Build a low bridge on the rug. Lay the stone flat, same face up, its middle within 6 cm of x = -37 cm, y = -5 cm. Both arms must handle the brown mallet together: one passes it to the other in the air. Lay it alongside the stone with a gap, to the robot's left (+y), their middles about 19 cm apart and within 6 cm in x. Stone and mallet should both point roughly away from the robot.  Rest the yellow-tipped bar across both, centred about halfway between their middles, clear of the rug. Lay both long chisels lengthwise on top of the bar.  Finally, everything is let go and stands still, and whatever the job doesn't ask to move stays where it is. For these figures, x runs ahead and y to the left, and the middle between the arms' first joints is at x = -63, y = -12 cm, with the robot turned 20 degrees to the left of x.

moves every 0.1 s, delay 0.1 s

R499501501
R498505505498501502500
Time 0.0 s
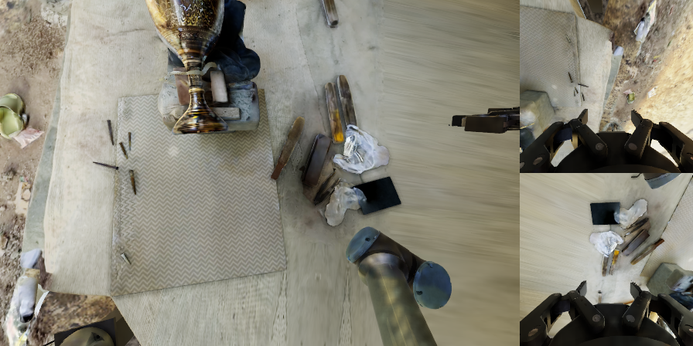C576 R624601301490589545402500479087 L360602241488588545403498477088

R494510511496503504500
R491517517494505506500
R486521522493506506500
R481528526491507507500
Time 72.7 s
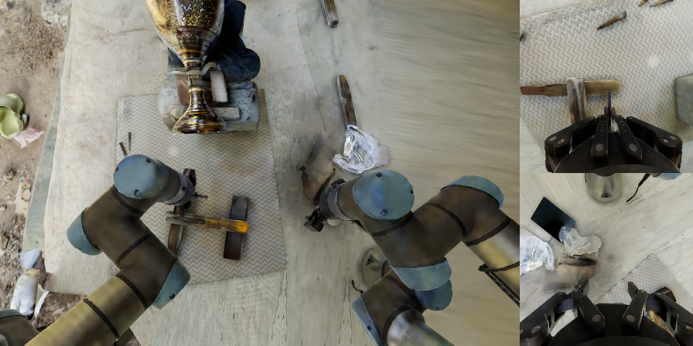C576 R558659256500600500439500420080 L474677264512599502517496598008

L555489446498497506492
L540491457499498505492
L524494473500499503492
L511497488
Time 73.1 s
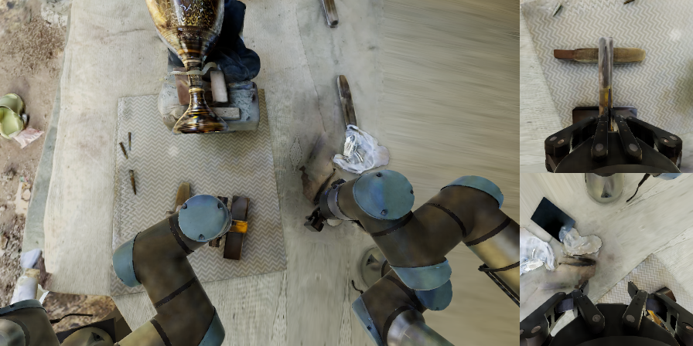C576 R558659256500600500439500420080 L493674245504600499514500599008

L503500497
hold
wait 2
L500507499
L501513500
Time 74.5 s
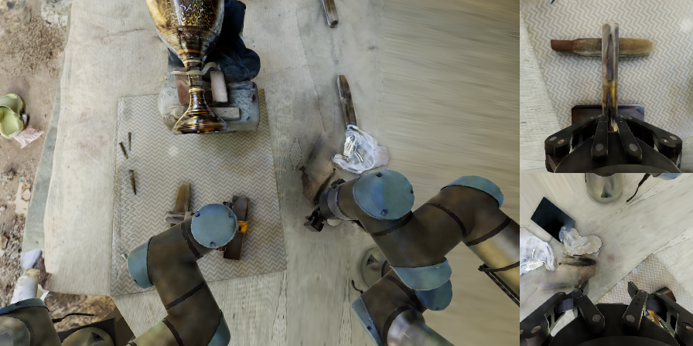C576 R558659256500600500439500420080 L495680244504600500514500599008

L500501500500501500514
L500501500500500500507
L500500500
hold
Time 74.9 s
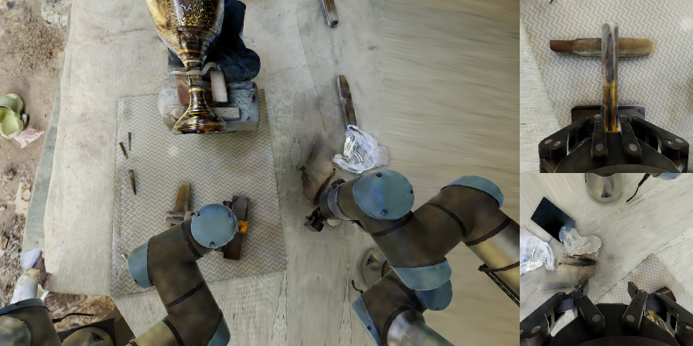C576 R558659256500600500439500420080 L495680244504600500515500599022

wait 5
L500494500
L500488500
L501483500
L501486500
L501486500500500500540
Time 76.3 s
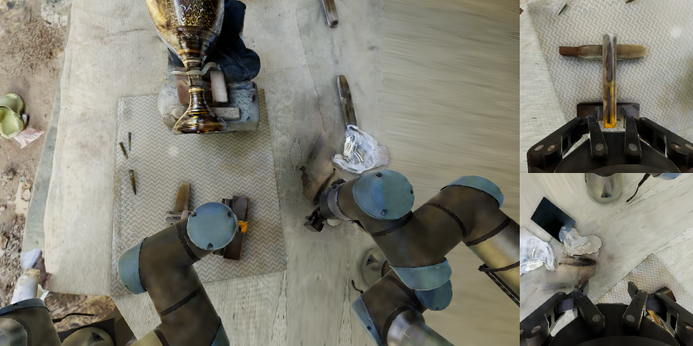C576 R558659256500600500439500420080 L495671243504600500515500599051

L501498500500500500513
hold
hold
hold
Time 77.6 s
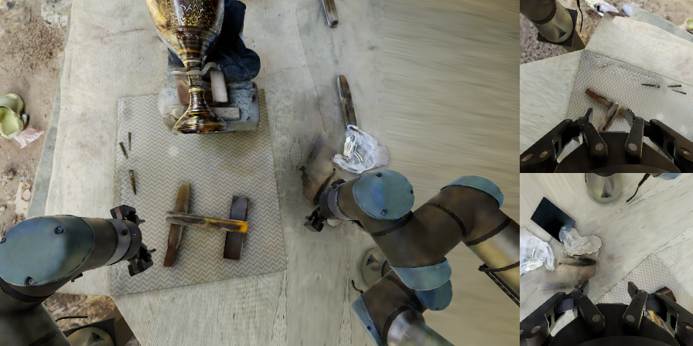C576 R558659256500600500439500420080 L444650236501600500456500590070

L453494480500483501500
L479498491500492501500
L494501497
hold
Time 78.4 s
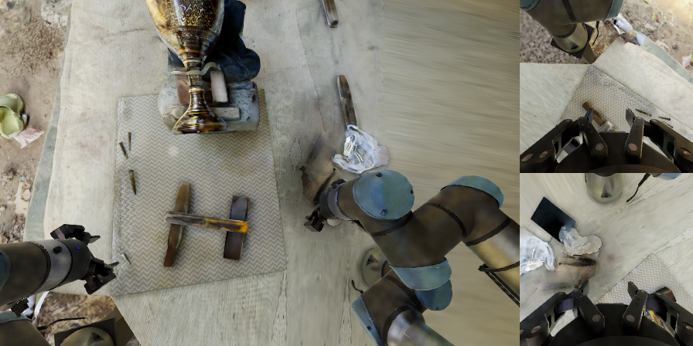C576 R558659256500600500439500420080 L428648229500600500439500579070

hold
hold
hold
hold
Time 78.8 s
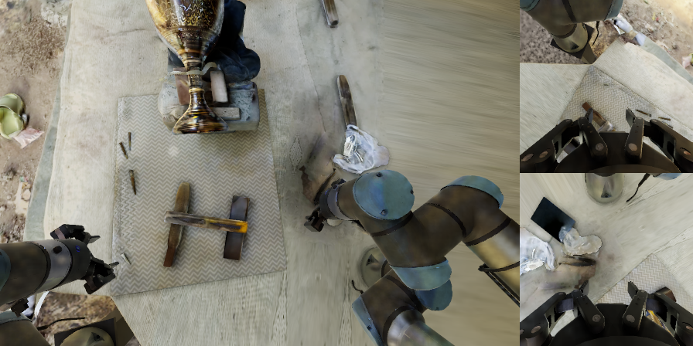C576 R558659256500600500439500420080 L428648229500600500439500579070

hold
hold
hold
hold
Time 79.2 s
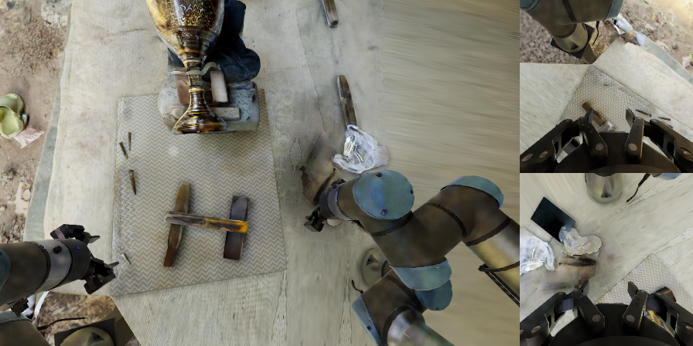C576 R558659256500600500439500420080 L428648229500600500439500579070

done
